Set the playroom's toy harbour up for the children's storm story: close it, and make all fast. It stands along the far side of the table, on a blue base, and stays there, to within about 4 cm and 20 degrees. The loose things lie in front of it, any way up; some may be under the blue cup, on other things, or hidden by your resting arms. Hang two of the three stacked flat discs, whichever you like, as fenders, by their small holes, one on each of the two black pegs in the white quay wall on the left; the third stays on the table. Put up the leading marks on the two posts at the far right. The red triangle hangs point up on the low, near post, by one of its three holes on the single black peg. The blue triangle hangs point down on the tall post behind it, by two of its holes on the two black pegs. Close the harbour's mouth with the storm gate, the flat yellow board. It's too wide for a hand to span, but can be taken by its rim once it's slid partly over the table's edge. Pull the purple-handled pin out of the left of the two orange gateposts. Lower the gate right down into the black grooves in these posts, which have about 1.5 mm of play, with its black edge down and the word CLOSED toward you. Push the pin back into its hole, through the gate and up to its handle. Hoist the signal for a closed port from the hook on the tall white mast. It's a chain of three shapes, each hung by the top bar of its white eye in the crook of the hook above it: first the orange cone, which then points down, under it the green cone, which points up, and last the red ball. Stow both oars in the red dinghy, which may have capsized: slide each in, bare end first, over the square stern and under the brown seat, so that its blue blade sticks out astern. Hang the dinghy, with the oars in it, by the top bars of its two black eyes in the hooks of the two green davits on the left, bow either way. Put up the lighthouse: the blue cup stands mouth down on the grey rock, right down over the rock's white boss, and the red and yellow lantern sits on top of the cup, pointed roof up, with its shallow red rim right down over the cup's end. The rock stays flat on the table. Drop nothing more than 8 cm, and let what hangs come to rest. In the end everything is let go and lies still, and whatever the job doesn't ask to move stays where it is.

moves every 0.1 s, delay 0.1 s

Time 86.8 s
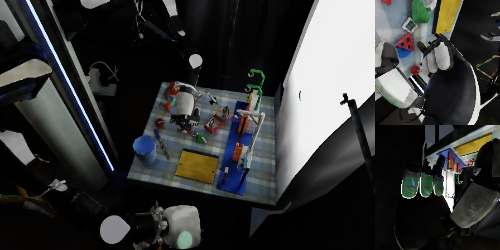C552 R490674306495565576402484507066 L500699404483598505464499407046

R502498496 L498501502
R501500498
hold
hold
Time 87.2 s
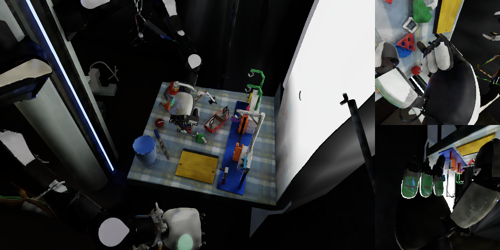C552 R490674305496566575401485508066 L500699404484598505464499407046

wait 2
L500501499504500501500
L499502498507500503500
L501503496505502502500
L501504494
L500507497
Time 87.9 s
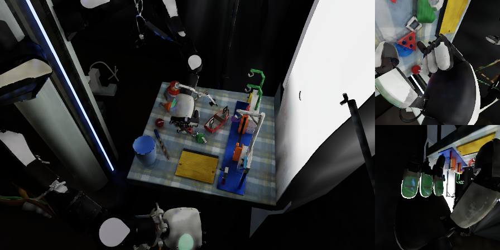C552 R491674305496566575401485508066 L499700404480597512465504407046

L499508499
L499509500
L499506499
L499503499
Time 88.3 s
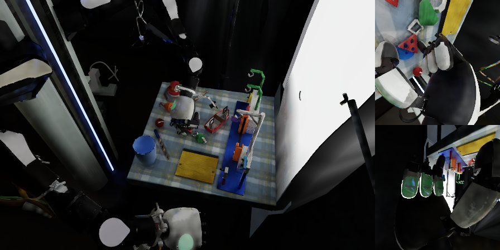C552 R491674305496566575401485508066 L500702404480597512464504407046

L499502498
L499502498501500501474
L499502498501500501474
L499501498500501500482
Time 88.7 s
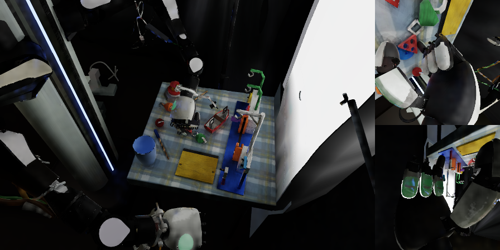C552 R491674305496566575401485508066 L499702404479597512465504407039

L500501500500500500491
L499501500500500500492
L499500500500500500492
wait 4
L501489501
L501477501
